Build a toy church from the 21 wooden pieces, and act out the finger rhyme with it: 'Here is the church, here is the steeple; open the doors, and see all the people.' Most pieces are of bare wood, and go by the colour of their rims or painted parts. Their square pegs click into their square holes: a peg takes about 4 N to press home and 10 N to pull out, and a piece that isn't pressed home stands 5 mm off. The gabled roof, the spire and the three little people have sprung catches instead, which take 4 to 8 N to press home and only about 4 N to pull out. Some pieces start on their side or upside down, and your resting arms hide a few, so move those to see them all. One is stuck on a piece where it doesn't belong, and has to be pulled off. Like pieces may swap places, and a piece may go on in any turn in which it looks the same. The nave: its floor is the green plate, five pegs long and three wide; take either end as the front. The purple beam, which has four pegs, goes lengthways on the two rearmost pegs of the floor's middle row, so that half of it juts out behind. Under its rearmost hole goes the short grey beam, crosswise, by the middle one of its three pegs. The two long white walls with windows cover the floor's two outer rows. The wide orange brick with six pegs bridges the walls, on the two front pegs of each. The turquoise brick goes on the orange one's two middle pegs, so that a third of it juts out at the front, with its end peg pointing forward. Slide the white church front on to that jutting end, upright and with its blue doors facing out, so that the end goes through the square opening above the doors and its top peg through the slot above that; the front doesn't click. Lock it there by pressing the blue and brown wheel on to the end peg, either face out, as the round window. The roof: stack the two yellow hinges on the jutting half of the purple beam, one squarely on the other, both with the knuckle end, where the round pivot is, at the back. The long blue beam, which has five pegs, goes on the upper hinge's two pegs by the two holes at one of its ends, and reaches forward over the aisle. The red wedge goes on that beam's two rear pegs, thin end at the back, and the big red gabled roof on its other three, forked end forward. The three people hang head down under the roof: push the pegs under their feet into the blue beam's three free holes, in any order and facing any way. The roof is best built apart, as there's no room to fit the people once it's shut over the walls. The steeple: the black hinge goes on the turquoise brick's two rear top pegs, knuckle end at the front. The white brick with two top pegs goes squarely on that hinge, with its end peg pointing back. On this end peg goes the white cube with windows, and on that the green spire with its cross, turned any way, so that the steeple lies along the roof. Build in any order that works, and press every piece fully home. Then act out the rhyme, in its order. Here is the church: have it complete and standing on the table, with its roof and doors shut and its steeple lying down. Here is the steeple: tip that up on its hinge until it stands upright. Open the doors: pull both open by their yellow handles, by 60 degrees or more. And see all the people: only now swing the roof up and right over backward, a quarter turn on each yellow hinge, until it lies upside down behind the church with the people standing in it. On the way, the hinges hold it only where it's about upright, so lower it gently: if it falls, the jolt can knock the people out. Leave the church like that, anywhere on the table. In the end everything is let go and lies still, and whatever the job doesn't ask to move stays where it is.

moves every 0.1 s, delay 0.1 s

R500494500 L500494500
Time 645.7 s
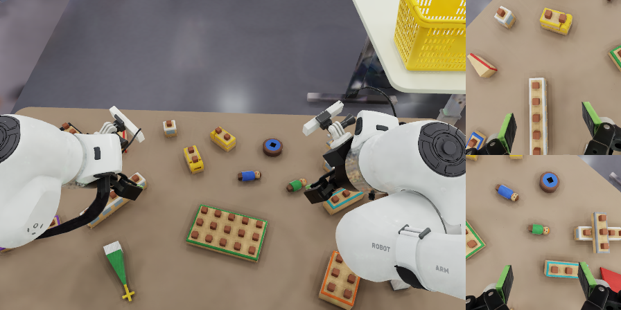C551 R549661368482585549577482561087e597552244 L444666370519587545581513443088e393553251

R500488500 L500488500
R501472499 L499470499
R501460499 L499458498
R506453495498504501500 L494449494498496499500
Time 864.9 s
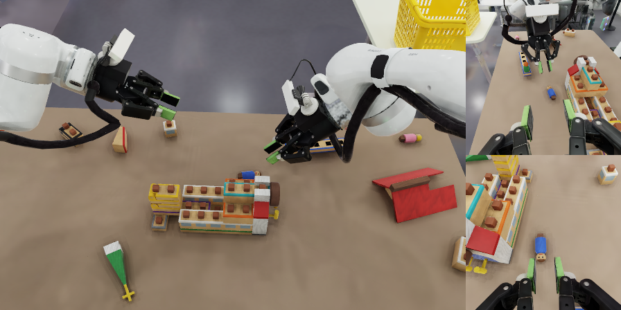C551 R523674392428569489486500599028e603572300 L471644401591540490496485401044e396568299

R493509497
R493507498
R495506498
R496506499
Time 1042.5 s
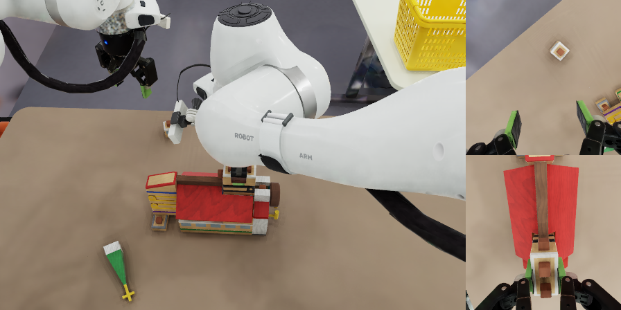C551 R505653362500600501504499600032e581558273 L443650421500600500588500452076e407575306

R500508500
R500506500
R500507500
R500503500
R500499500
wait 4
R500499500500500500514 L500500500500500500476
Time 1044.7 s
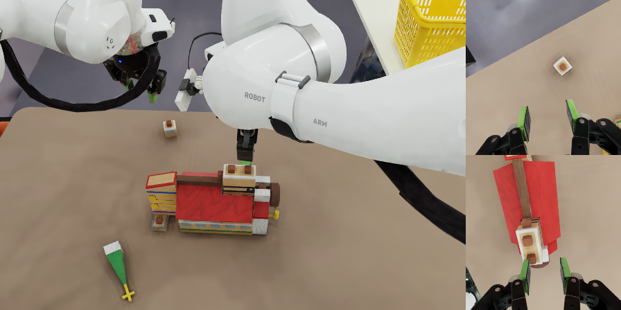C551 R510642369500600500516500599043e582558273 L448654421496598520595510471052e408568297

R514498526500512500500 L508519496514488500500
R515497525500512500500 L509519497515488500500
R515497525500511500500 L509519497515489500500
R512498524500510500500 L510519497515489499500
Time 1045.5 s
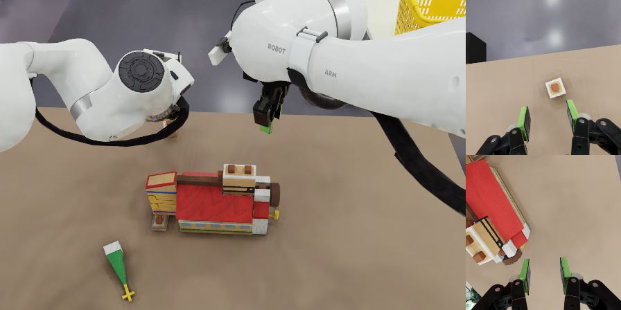C551 R521640386500600501544500590043e581562282 L456669418489584553599510506052e413566292

L505509501508495498500
L502508502508494498500
L506513500510495498500
L506508499506498499500
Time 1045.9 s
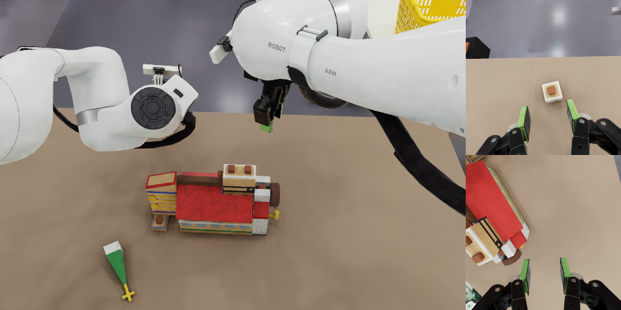C551 R521640387500600500545500589043e581562283 L459675418486576564598504517052e418567292

L500503504504499499500
L498503505503498499500
L502507503503498499500
L504507503503498500500
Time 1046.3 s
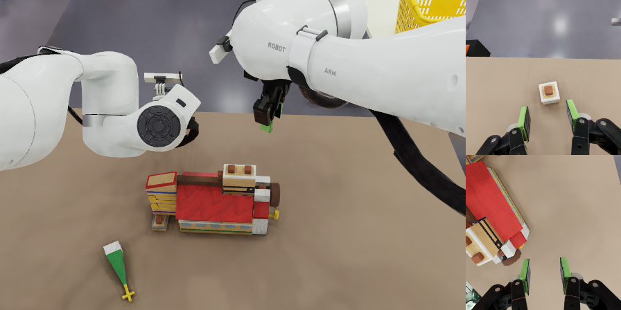C551 R521640387500600500545500589043e581562283 L459677418485573567598501520052e420569292

L501503503
L499503504
L499504504501500500500
L499503504
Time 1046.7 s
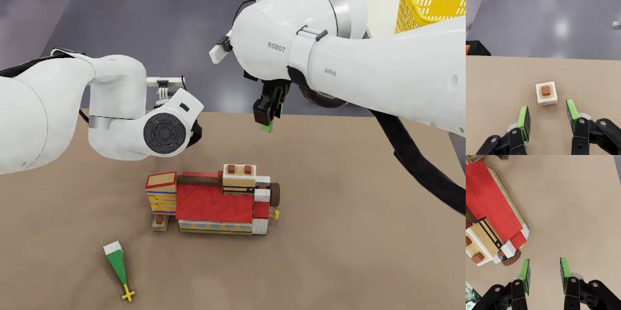C551 R521640387500600500545500589043e581562283 L460679419484571568598501522052e423570293

L501501502
hold
hold
hold
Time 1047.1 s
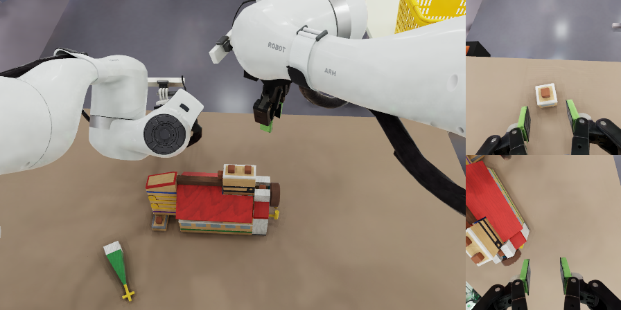C551 R521640387500600500545500589043e581562283 L460680420484571569598500522052e423571295

hold
L498505504
L497510508
L497514513
L499512513
L499508510
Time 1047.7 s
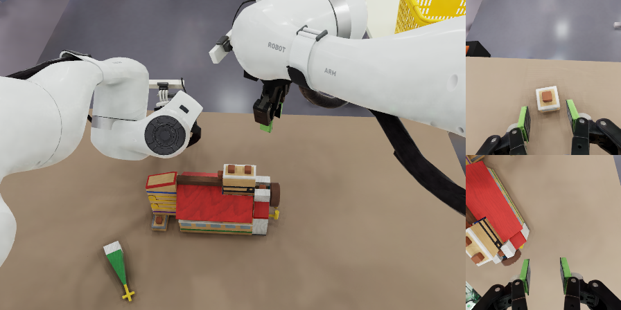C551 R521640387500600501545500589043e581562283 L459684423484571569598501522052e425574297

L499506507
L499505506
L499505506
L499505506
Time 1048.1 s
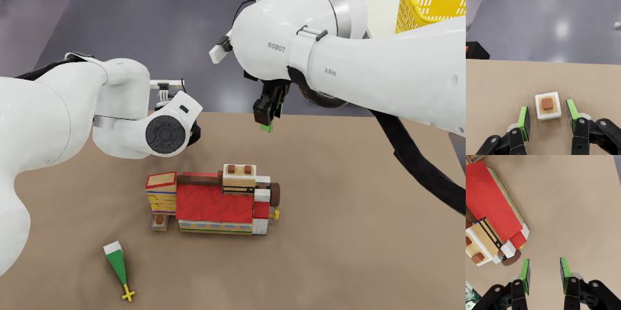C551 R521640387500600501545500589043e581562283 L458687426484571569598501522052e426576299

L499506506
L499506506
L500504504
L501501502
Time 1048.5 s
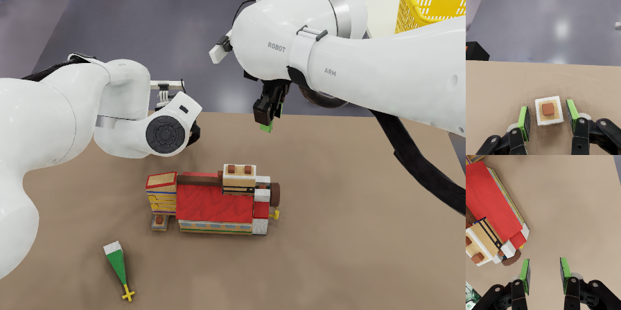C551 R521640387500600501545500589043e581562283 L458689428484571569598501522052e427578301

hold
hold
hold
R500500500500500500507 L500500501500500499460
R500500500500500500507 L500500501500500499460
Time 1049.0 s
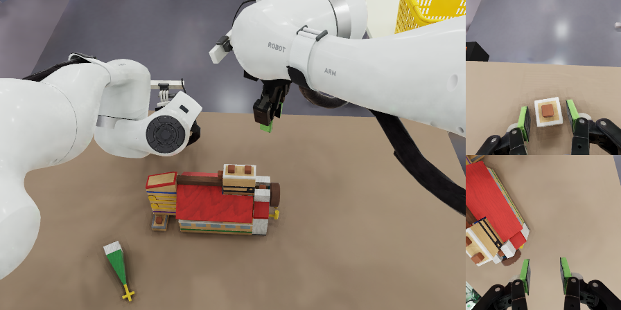C551 R521640387500600501545500589044e581562283 L458689428484571569598500522050e427578301

R500500500500500500506 L500500501500500500460
L500500500500500500462
L500500500500500500469
L500500500500499500469
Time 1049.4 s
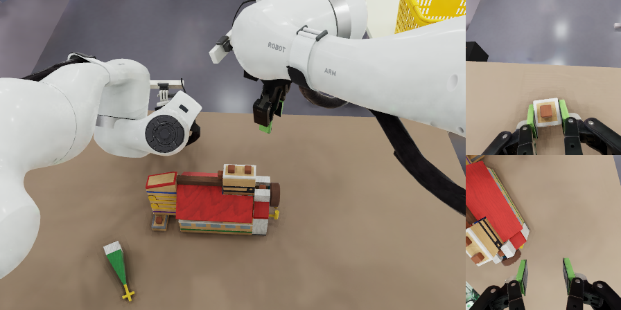C551 R521640387500600501545500589051e581562283 L458689428485571569598500522032e427578301

L500496500500500500469
L500491500
L501477497499499498490
L501466493498498495490
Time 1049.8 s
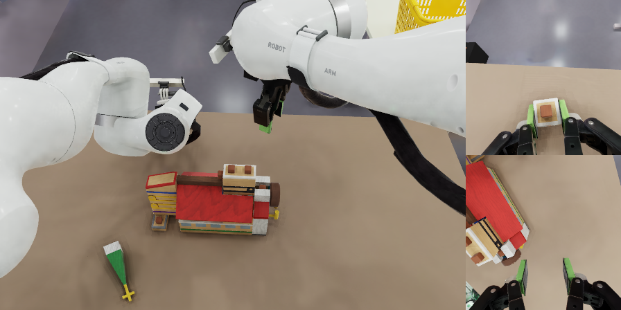C551 R521640387500600501545500589051e581562283 L459686428485571569598499522032e426577301

L499474492498499496490
L500477490498498495490
L504478488497496492490
L506464486496496490490
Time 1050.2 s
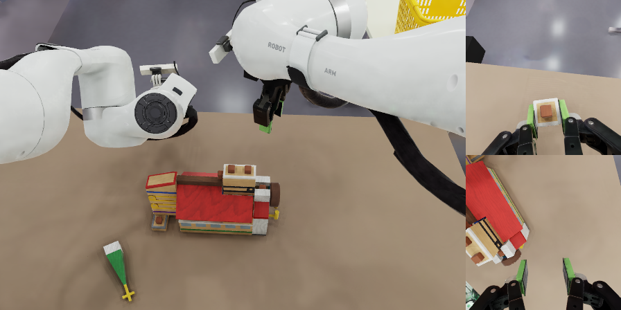C551 R521640387500600501545500589051e581562283 L460676426488574567596492525032e420571296

L499476490497498495490
L501482489497498495490
L506479488496497492490
L506464485495496489490
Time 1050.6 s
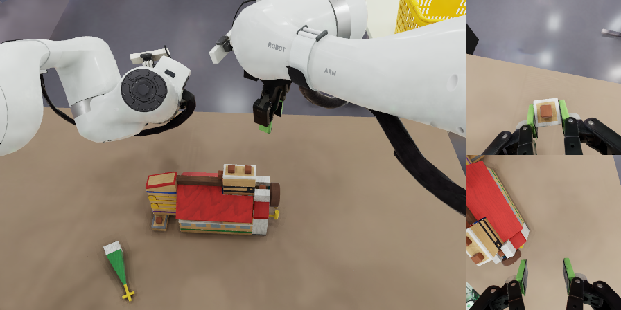C551 R521640387500600501545500589051e581562283 L461665421493577563594483530032e415566291

L498474488497497493490
R499500498 L502481488496498493490
R498499496500498501500 L507479487495496491490
R498499494 L506465485495496489490
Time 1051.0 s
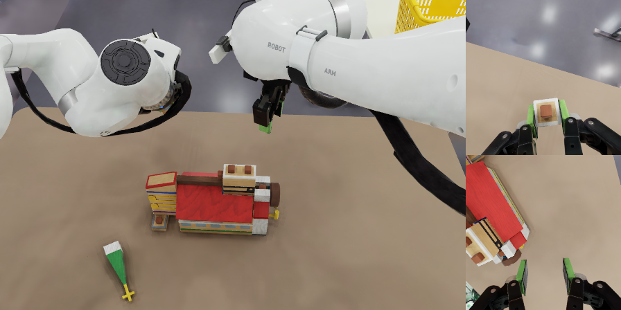C551 R521640387500600501545500589051e581562282 L463655417500581558589474536032e410561285

R495497487500495503500 L504468479494494488490
R492496482500492505500 L507478477492494486490
R490496477500490507500 L508490477491493485490
R492496477500490507500 L508495477491493485490
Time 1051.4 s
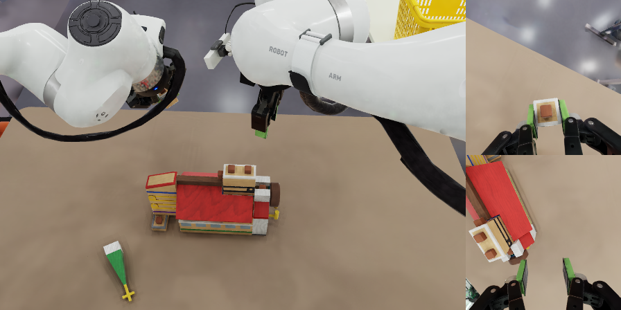C551 R518639382495600501536501593051e583560278 L465643409511586551579462548032e405557277

R492497478501491506500 L508501477491493485490
R491497479501491506500 L508500477490493485490
R491497479501492506500 L507498477490493486490
R492497481501492506500 L508498476490493487490
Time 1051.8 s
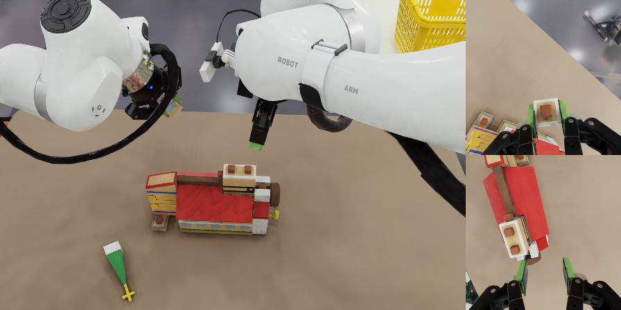C551 R514637373487599501522502597051e585557271 L469643400524588540564455562032e402556273

R493497483501493505500 L508499477490492487490
R492498483501493505500 L508500477489492486490
R494499486501494504500 L508499477488492486490
R495500487501495504500 L508499477488493487490
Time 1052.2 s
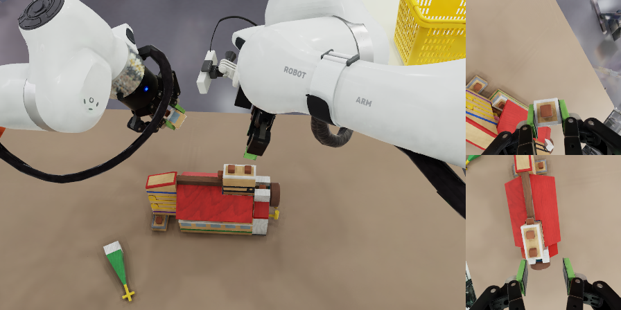C551 R510636367480598501512502599051e587555265 L472643391537588529546455577032e400555269

R495502489501496503500 L508498477488493488490
R495503491501497503500 L508499477488493488490
R496503494 L508502477488493488490
R497502495500498502500 L507504477487492488490
